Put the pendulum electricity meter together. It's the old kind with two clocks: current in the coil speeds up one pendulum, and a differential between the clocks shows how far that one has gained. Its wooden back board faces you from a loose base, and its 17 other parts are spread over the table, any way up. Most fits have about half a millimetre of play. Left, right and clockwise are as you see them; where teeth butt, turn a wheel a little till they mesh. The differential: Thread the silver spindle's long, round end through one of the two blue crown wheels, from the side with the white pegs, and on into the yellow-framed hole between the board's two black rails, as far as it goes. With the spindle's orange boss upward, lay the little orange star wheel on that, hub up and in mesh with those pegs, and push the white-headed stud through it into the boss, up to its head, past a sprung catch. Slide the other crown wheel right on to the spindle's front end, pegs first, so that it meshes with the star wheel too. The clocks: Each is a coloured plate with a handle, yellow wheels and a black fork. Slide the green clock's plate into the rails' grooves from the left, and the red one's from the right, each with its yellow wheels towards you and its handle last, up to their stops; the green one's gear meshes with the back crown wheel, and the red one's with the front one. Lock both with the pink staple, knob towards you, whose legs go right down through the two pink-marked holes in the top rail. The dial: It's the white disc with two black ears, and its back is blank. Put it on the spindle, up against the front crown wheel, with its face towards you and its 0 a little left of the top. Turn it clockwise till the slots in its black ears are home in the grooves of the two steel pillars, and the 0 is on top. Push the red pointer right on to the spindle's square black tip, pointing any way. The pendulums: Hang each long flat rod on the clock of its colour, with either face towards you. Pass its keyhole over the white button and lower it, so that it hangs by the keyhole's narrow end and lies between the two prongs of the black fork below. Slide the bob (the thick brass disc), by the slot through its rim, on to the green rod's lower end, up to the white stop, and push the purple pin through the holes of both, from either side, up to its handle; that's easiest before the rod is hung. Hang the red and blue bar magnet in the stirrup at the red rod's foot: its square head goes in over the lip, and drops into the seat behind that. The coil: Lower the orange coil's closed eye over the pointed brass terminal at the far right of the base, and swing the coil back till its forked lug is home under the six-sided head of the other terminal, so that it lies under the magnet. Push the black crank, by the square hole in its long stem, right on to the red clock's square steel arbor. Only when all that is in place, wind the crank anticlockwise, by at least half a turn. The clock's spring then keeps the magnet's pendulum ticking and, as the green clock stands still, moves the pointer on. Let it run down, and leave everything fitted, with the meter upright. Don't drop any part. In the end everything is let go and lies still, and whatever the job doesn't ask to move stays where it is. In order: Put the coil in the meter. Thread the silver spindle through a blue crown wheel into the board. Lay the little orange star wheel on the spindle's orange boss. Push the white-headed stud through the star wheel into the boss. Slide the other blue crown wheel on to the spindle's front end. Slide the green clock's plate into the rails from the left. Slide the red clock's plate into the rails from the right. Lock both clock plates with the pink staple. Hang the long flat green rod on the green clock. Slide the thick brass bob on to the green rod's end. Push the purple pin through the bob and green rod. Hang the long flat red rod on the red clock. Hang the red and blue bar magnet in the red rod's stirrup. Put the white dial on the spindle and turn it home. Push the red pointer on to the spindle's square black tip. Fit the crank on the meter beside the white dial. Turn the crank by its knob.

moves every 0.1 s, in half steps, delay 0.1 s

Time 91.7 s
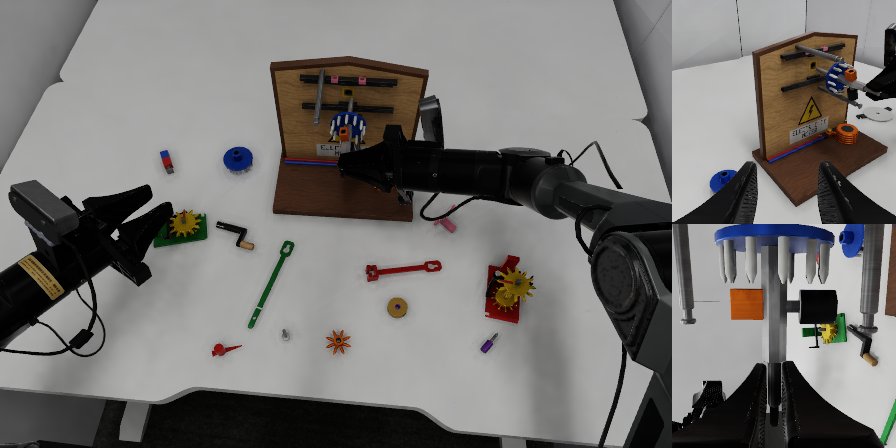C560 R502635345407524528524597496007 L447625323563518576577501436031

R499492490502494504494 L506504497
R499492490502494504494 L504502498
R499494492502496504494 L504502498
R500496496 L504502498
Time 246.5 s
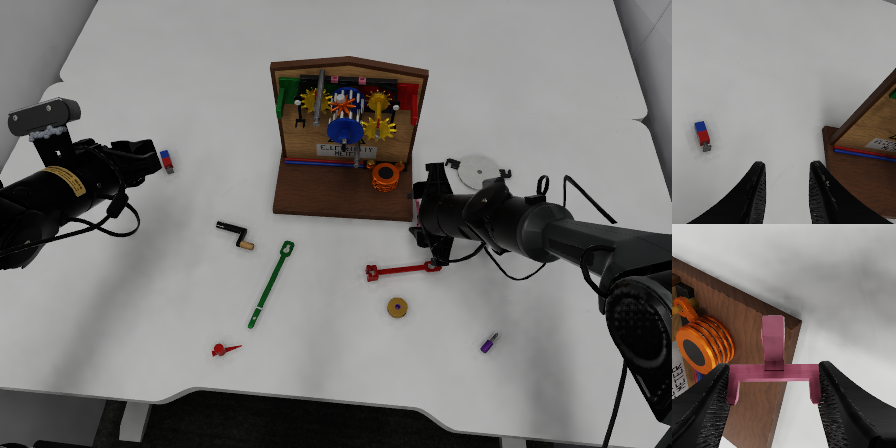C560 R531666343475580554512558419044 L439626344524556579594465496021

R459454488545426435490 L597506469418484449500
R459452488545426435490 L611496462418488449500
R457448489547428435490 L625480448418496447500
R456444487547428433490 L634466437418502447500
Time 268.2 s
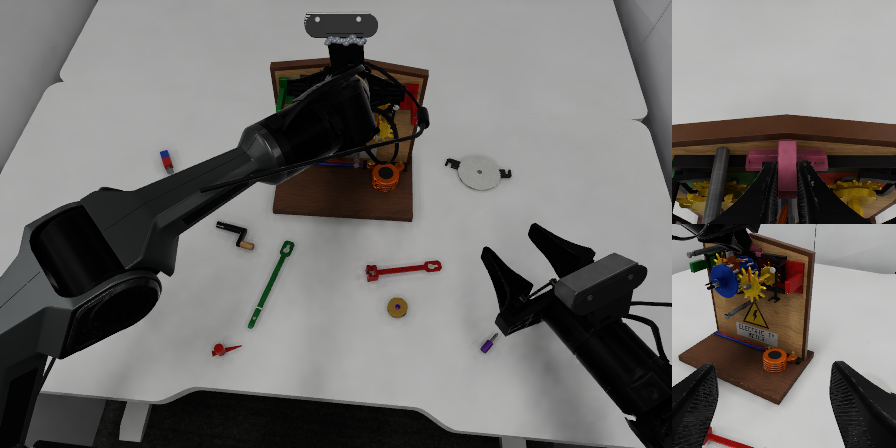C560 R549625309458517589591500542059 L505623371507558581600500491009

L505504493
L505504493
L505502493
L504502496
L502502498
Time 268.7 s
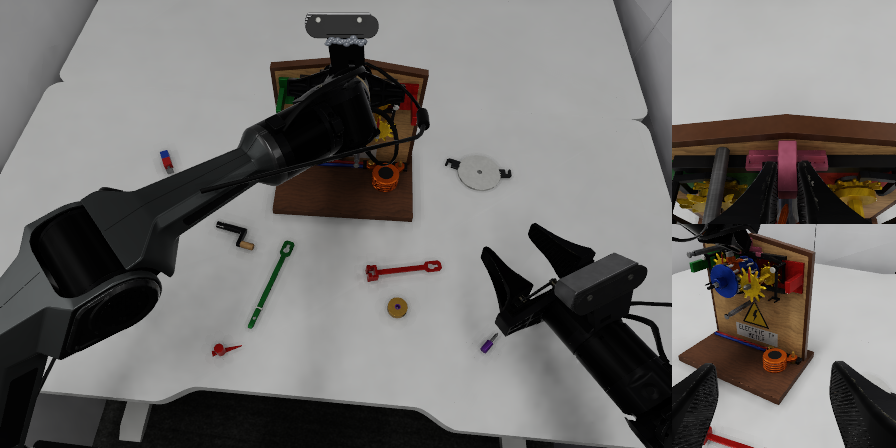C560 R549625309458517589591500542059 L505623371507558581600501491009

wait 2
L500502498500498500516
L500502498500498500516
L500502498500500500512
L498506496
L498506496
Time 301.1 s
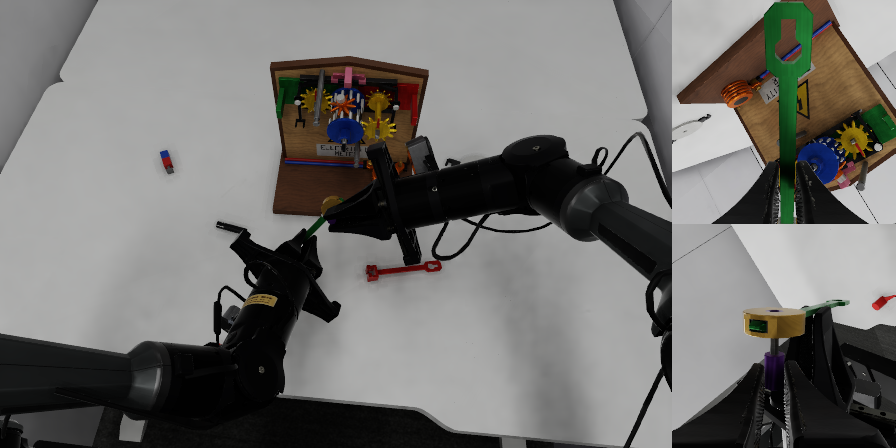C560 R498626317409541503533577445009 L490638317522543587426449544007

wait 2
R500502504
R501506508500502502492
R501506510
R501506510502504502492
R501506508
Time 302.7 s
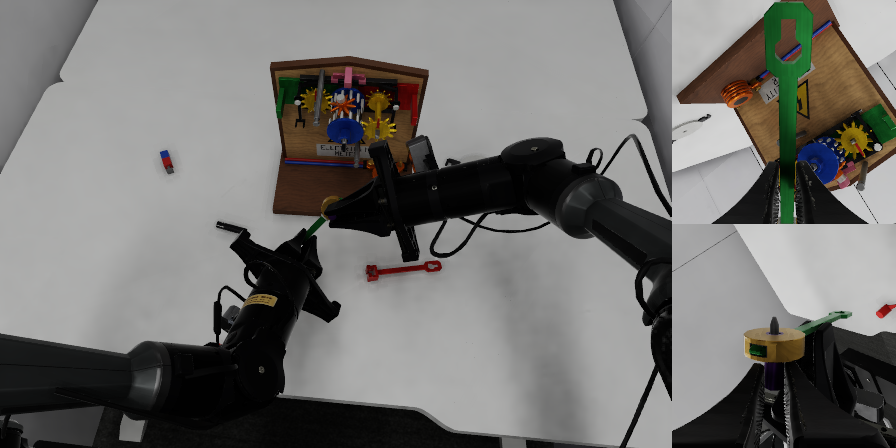C560 R498627319408540504531577445009 L490638317522543587426449544007

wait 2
R500502502502500500516
R500502502502500500516
R500500502500500500512
hold
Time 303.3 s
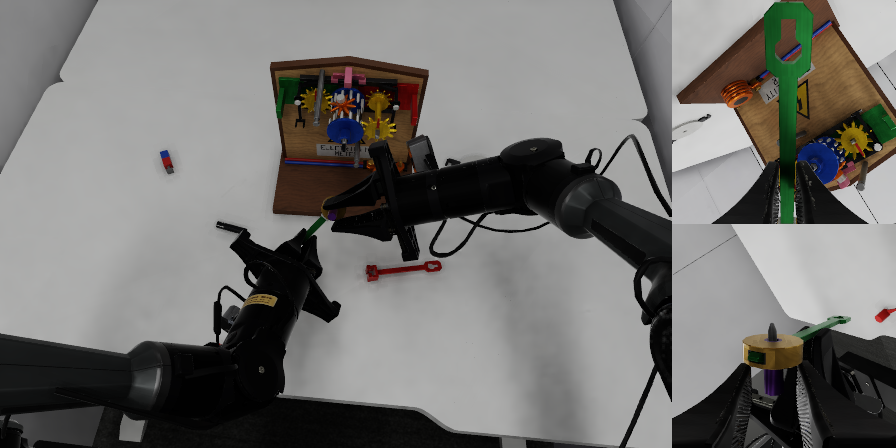C560 R498628320409540505531577445023 L490638317522543587426449544007

R500496496
R500496498
R500496498
R500496498
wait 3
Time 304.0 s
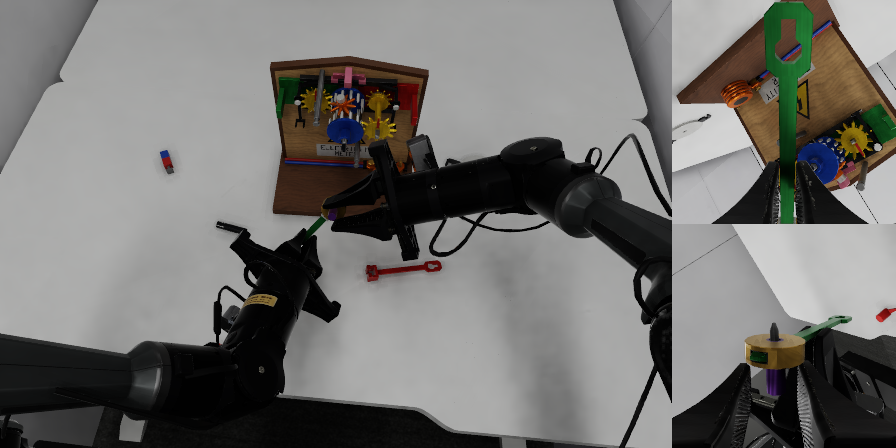C560 R498628320409540505531577445023 L490638317522543587426449544007

hold
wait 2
R507492493 L499498510507504513493
R515484486 L500496522513508527493
R521476476 L502498538522516552493
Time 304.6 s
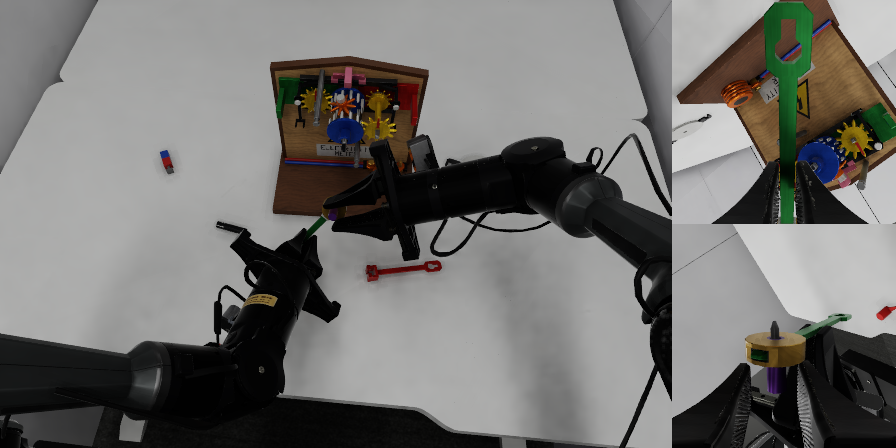C560 R499627319408540505531577444023 L490638317522543588428447544007

R527470467 L501502550528522571493
R544486465504504485500 L499506561531524585493
R561502467511508473500 L497506563532526589493
R588536480525514449500 L497506563532524591493
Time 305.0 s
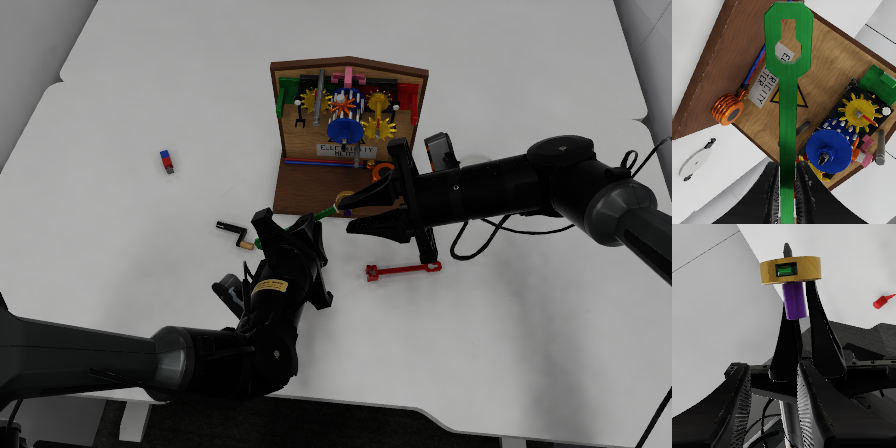C560 R504623315409542506532577445023 L492638324520538590457420543007

R608564496535518432500 L495506561530524593493
R628572512546518421500 L495508561530522593493
R641568521551518416500 L493510561528520593493
R652548528555518414500 L493510561528520595493
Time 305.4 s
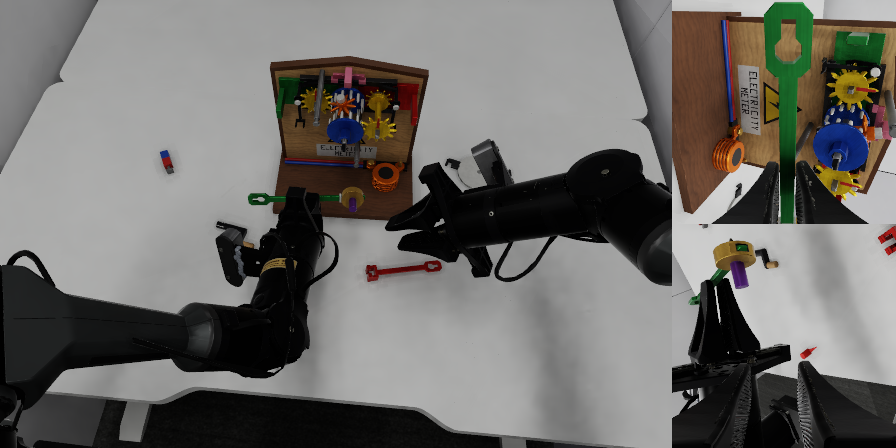C560 R520631314430567522554571456023 L492639333516532593507405531007

R658532533559518415500 L491512561526518596493
R663510541561520417500 L489512562524516596493
R666494542564522419500 L487512562524516596493
R657472541568522424500 L484514560524514596493
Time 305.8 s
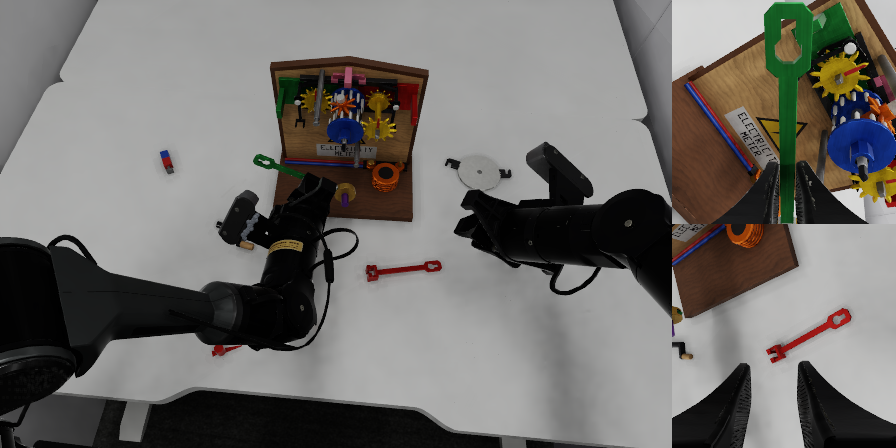C560 R545636318467580550580552469023 L491641343513526596556418515007

R649454538573520430500 L484514560522514596493
R620438529576516441500 L482516560522512596493
R595426522579510447500 L480516560521510596493
R553420508580496455500 L480516560520508588493
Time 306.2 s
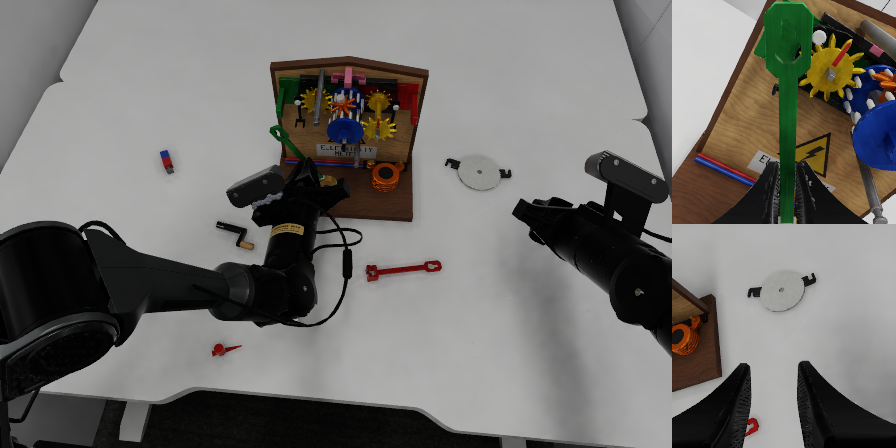C560 R567631323501562578591531474023 L490644352510521597590456500007

R518416496578482461500 L482514558517506581493
R463432478569460464500 L485508550512504557493
R425450462559444465500 L489504543508502535493
R400480448539434470500 L491502527504500518493
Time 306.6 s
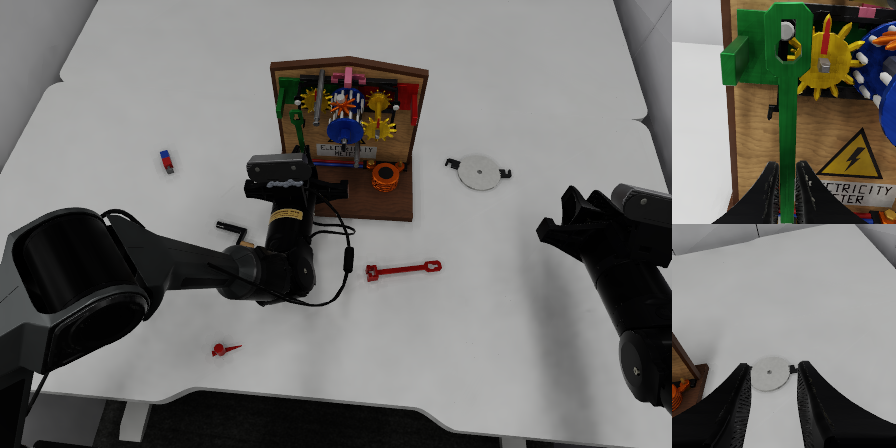C560 R572623322503529596598517492023 L488646360508517598600495493007

R387502442525430473500 L494504517503500508493
R395514441514438482500 L495506509
R407518444507446489500 L495508507
R431514455504460496500 L494506505
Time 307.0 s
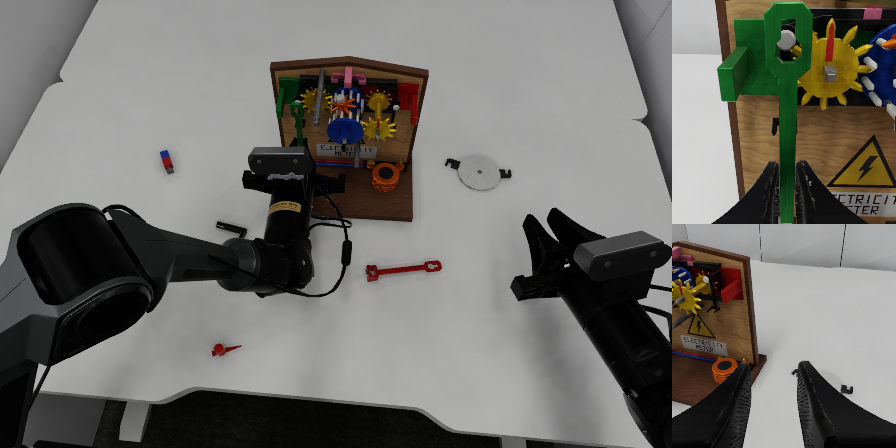C560 R557623314474518595596501526023 L487646362508515599600499492007

R448512463502470500500 L494506505
R465506476502482502500 L496504504
R478502484502488504500 L496502502
R485498492502492504500
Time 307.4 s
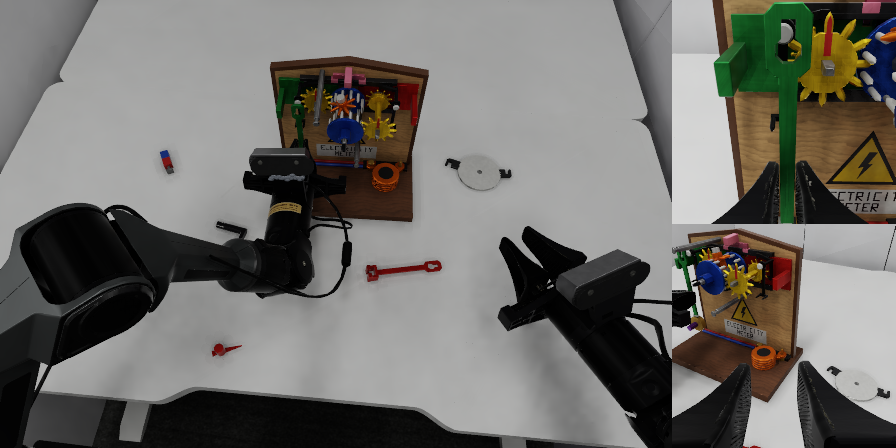C560 R551625310462519590592499539023 L487647362508515599600500492007

R487498493502494504500
R487496493502494504500
R487496493502496504500
R489498493
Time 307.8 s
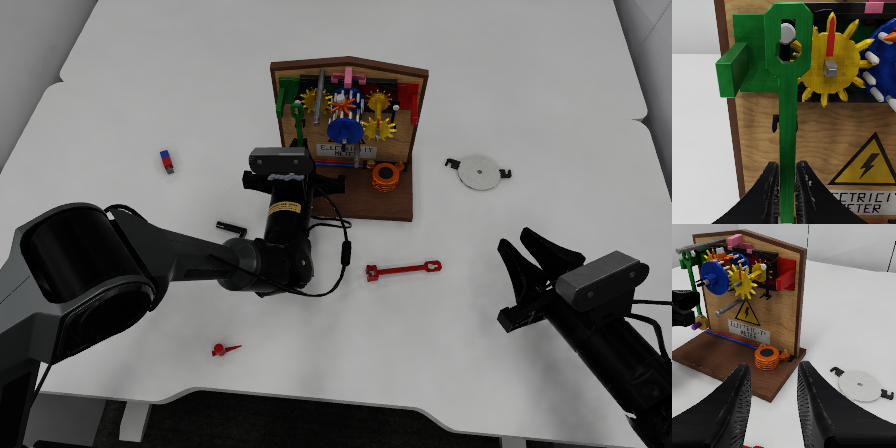C560 R550625309460518590591499540023 L487647363508515599600500492007

R493500495
R496498498
hold
hold
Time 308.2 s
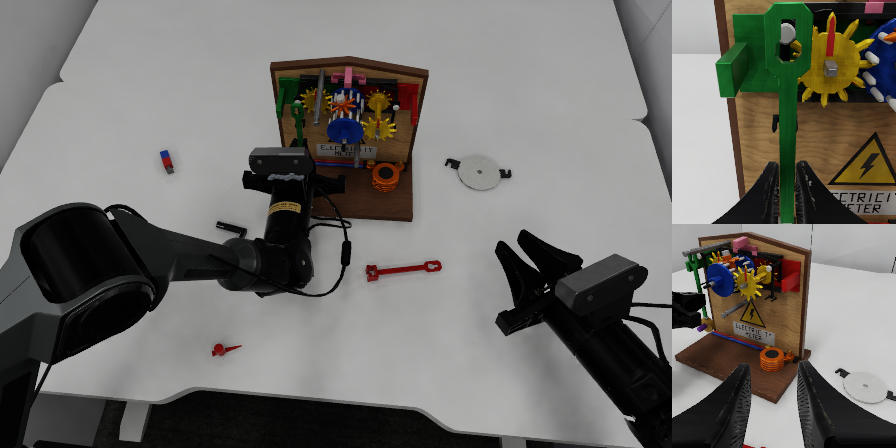C560 R549625309459518590591500541023 L487647363508515599600500492007

hold
hold
hold
L498498502
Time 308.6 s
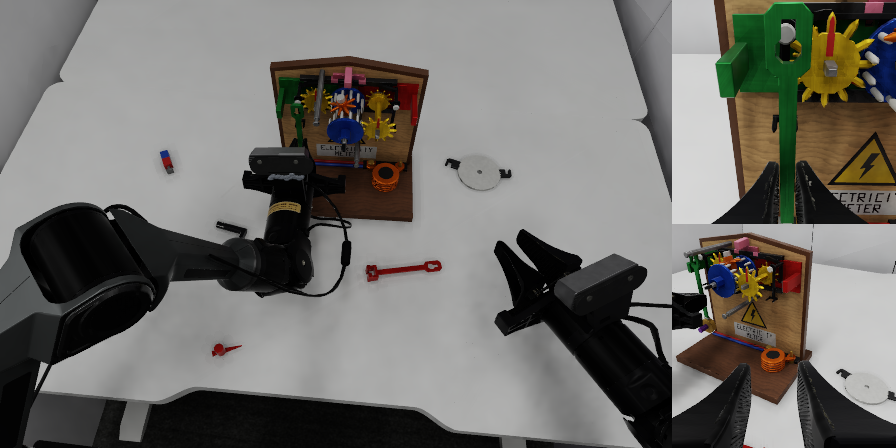C560 R549625309459517590591501541023 L487647363508515599600500492007

L498496504502498500493
L499494506
L499492506
L499494508
L501494508
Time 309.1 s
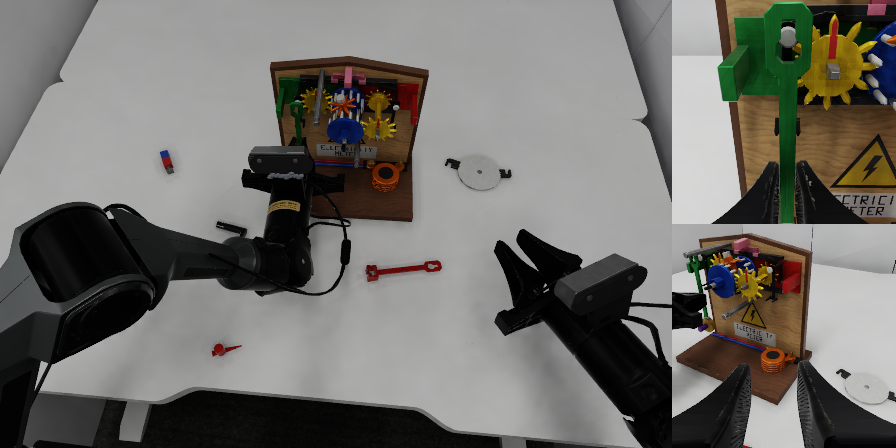C560 R549625309459517590591501541023 L487646363507515599600501493007

L503496508
L505498508
L505500506
L504500504
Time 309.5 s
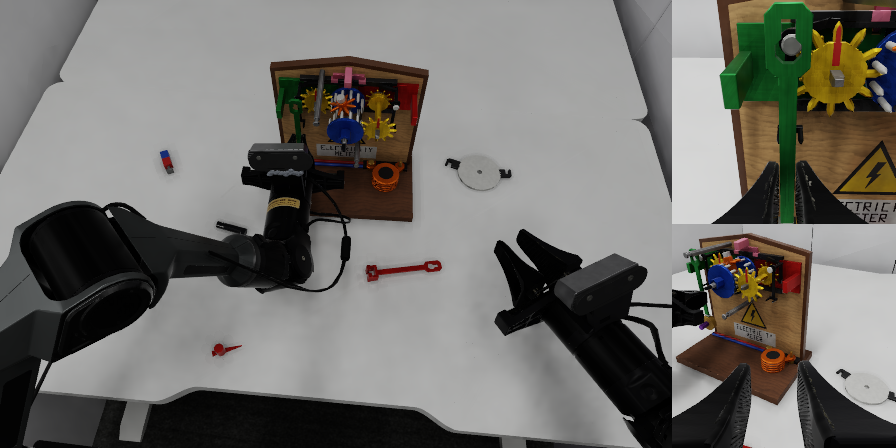C560 R549625309459517590591501541023 L487646364507514599600501493007

L504500504
L504500504
hold
hold
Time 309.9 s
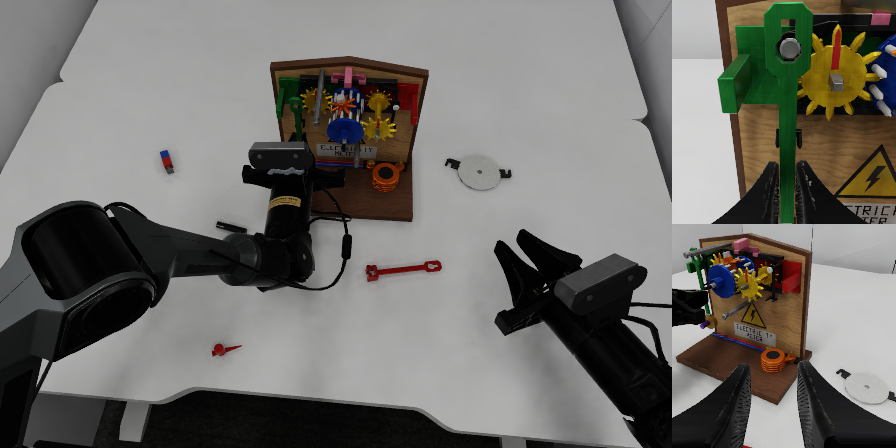C560 R549625309459517590591501541023 L487645365506514599600500493007

hold
hold
hold
hold
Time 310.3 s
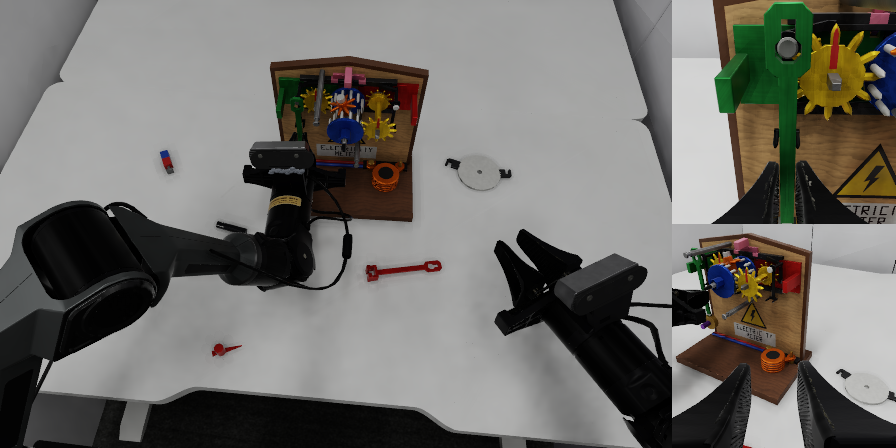C560 R549625309459517590591501541023 L487646365507514599600500493007

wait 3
L498500502
L498500504
L501500506
L501500508
L503500508
L503500506
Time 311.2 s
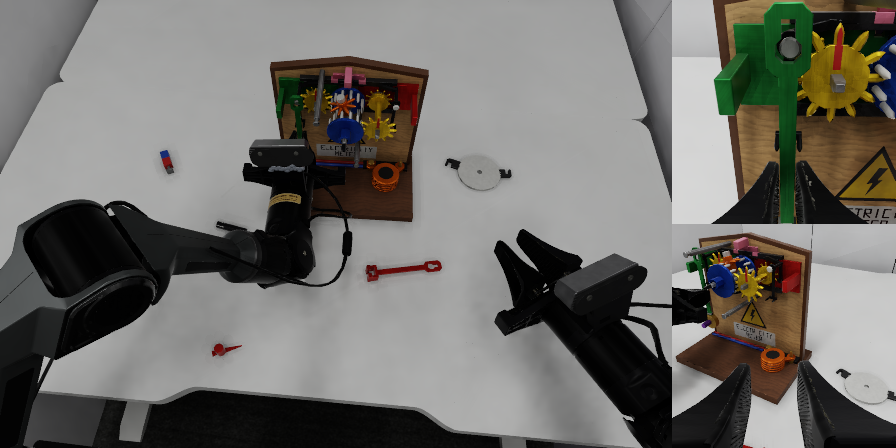C560 R549625309459517590591501541023 L487646366506514599600500494007

hold
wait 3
L500498500
L500498500
L500498502498500500493
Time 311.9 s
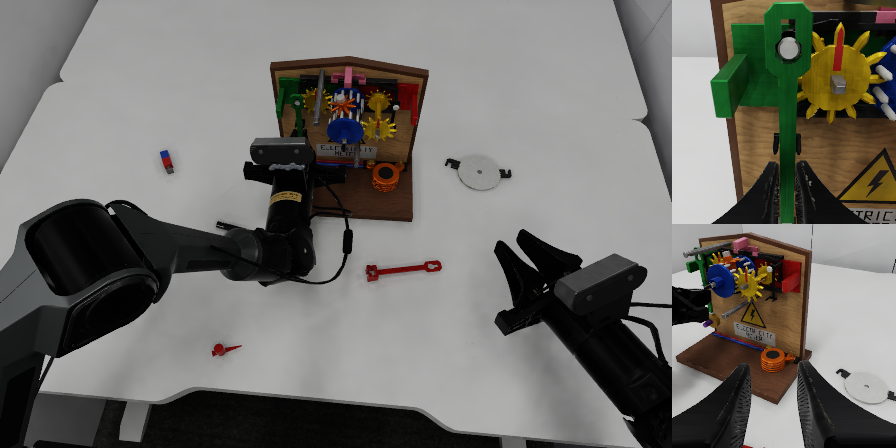C560 R549625309459517590591501541023 L487646366507514599600500493007

L502498502
hold
hold
L498498502
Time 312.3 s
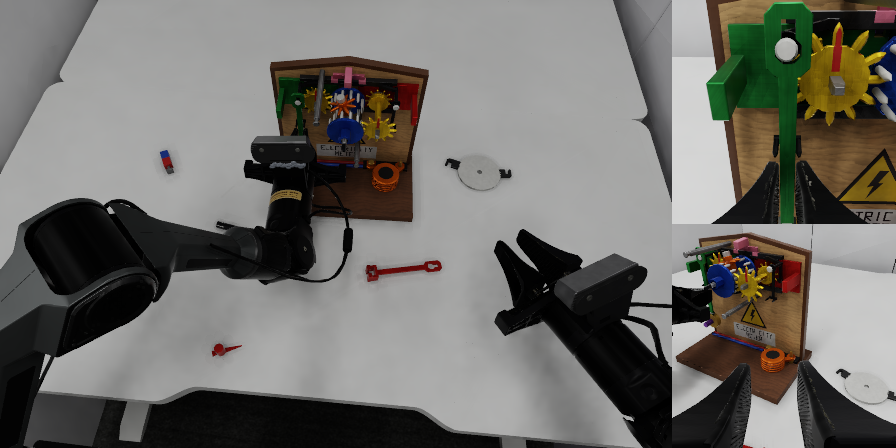C560 R549625309459517590591501541023 L487646367507515599600501493007

L498500502
hold
hold
hold
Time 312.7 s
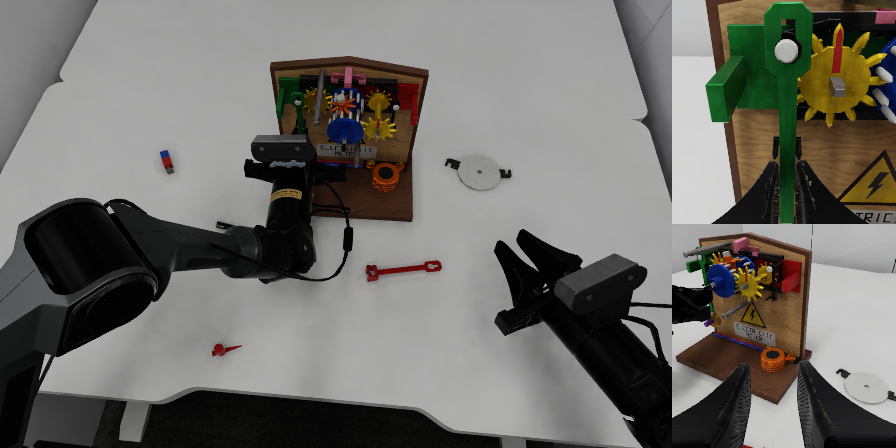C560 R549625309459517590591501541023 L487646367507515599600500493007

hold
L498500500498500498493
L500498500496500498493
L500498500
L500500502498502500493
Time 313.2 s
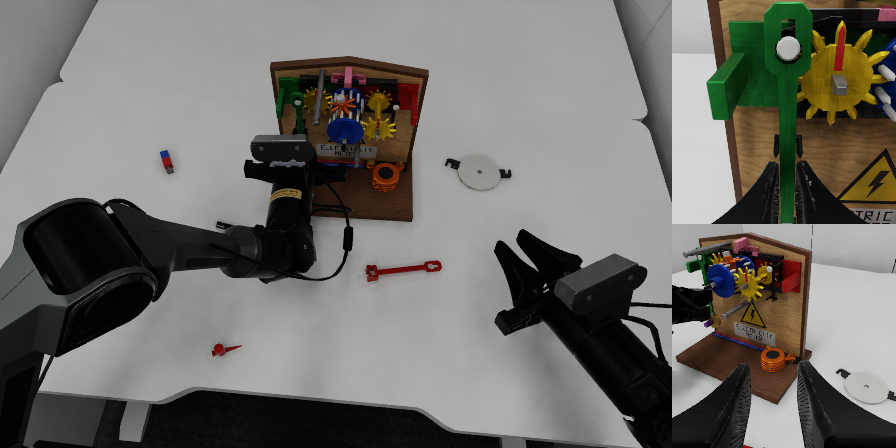C560 R549625309459517590591501541023 L487646367507517598600500493007

L500500502
L502500500
L502502498
L504504498
L502506498
L502508498
L502510500
L500512500
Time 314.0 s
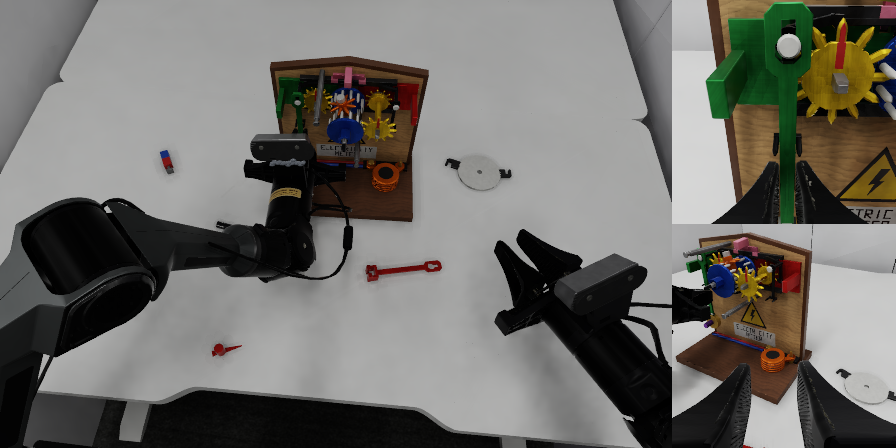C560 R549625309459517590591501541023 L487646367507517598600500493007

L500512500
L500508500
L500506498
L500504498
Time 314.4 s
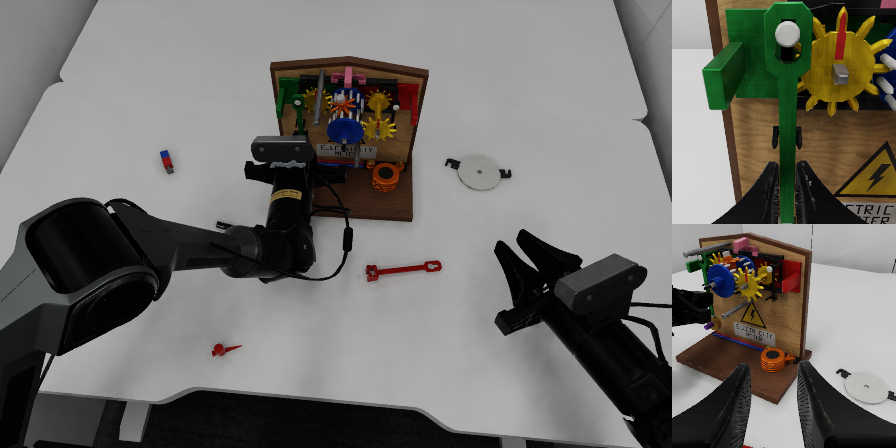C560 R549625309459517590591501541023 L487647367507518598600500493007

L500504498
L500504498
hold
hold
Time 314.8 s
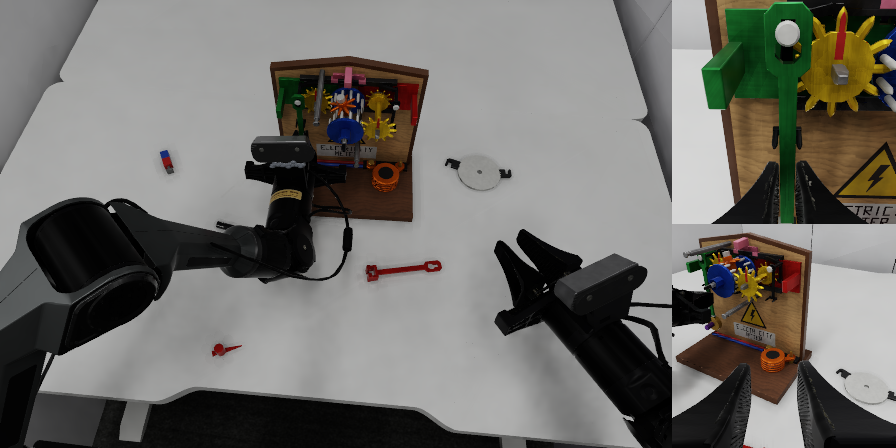C560 R549625309459517590591501541023 L488647367507517598600499493007

hold
hold
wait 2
L500500500500498500516
L500500500500498500516
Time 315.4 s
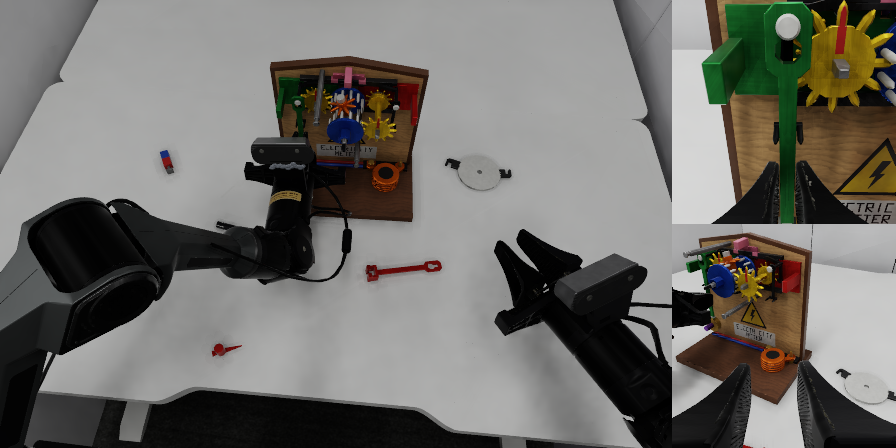C560 R549625309459517590591501541023 L487648367507517598600500492008

L498500500500498500512
hold
hold
hold
hold
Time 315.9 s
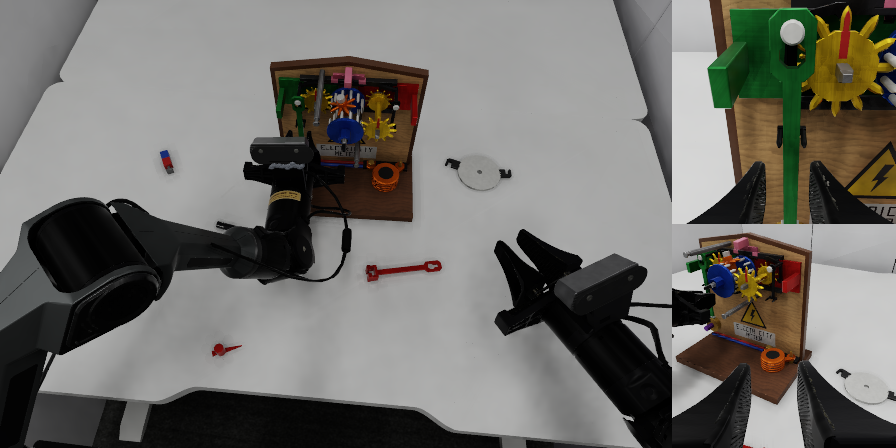C560 R549625309459517590591501541023 L487648367507516598600500493022

hold
hold
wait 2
R509504513494504503500 L501498488
R519508524489510505500 L499498476
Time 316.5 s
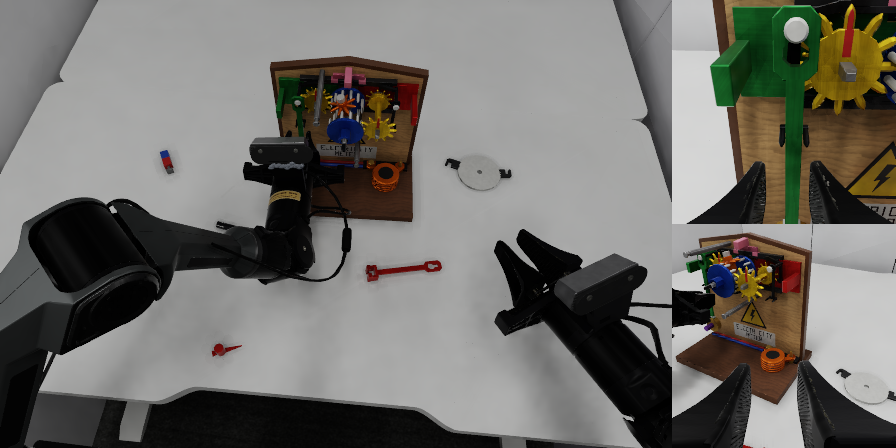C560 R549625309459518590591501541023 L487648367506517598600500494022

R542518552477524513500 L498496460
R561526576468534520500 L497490450
R577542596455548531500 L493470438504504498500
R582552608448558540500 L488454431507506493500
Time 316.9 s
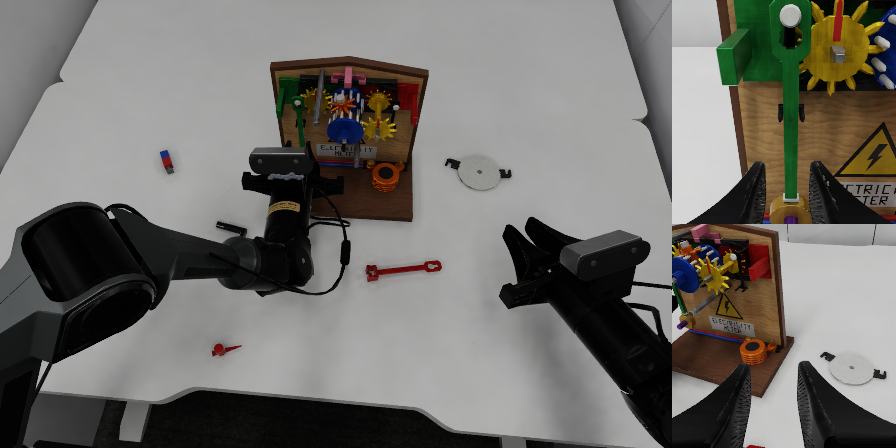C560 R555628317469527591595511529023 L486648362507518598600501493022

R571564601441566547500 L475420450513520491500
R556572590439568551500 L463392474517532488500
R530580569437566553500 L454382483519542488500
R508584555438564555500 L444388484517544490500
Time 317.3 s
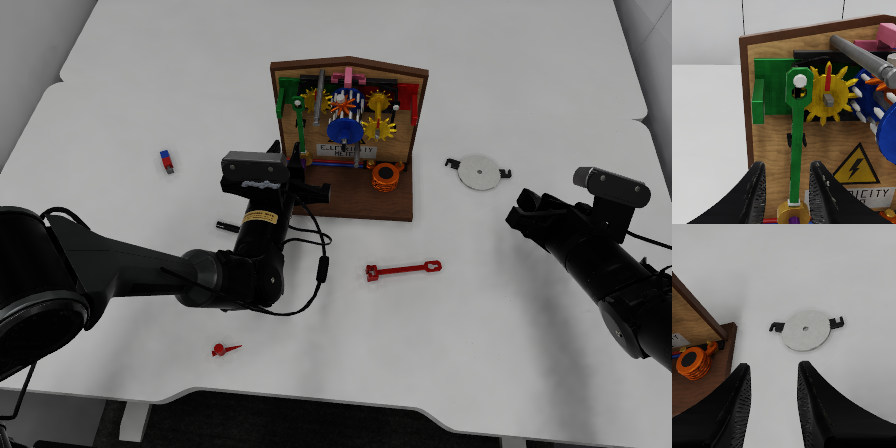C560 R566638333492551585592537487023 L482635355518511598598498482022

R478586535436564555500 L437412473513542495500
R458584521435562553500 L432428465512540499500
R430582500431560554500 L424450452508538503500
R408580486429558552500 L421466442507536505500
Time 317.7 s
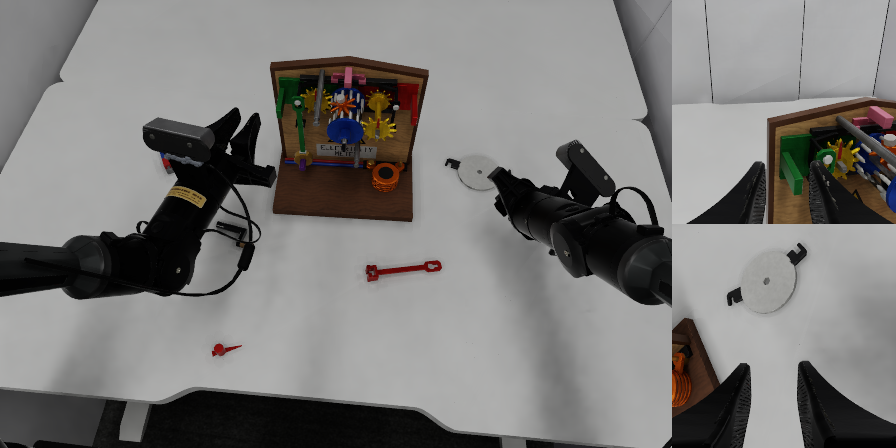C560 R562652338500577563566548442023 L470619352538502592592497462022

R382572467425554550500 L426490426499534508500
R366564454423550549500 L431506417495532509500
R365550444426542540500 L439528404487530511500
R371538440431534536500 L447542397483528514500
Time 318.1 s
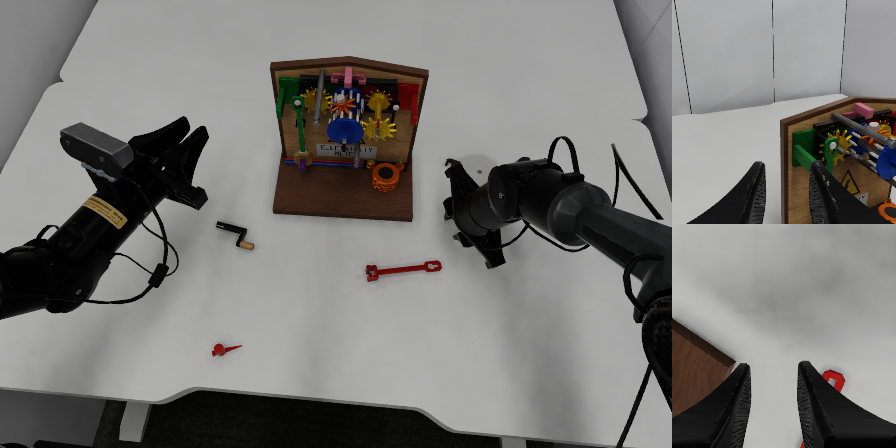C560 R543663334490595529532531410023 L456616342553502585585501447022

R391526443443526526500 L461550404481522512500
R410520449452520519500 L473552414479518512500
R438520464467512512500 L483542435483512508500
R459522476479508506500 L489534451485510506500
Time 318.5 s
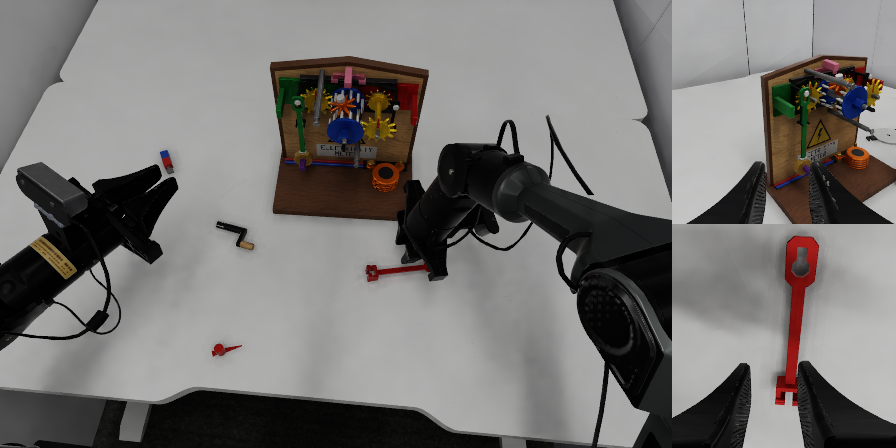C560 R526668325478598503516506401023 L449621328562512578578502438022

R483518488488504503500 L495524470490506503500
R494510497494502501500 L498516482494502501500
L499510490
L499506492
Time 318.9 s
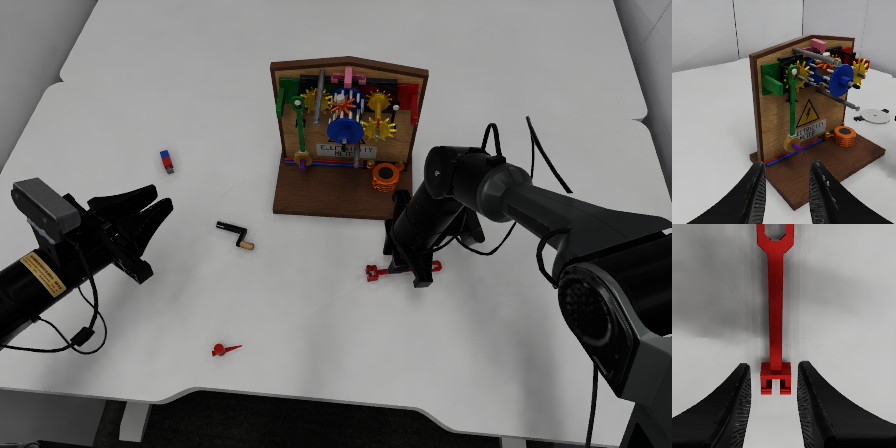C560 R522670323476597497513500401023 L448624324564517575576501435022

L499504492
L499504492
L499502494
hold
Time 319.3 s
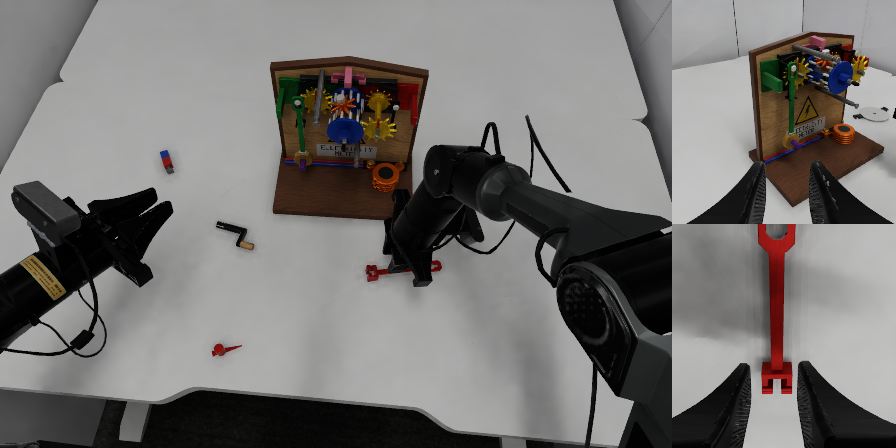C560 R522670323476597497513500401023 L448625323563517575576501436022

hold
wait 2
R498512498
R496522498
R494526499
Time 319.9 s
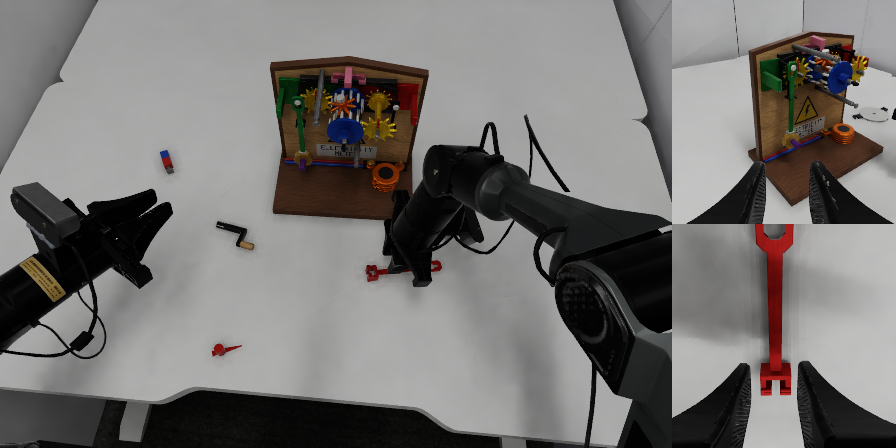C560 R522671323477597496513499401023 L448625323563517575577500436022

R494526499
R496518498
R496518498
R494518497
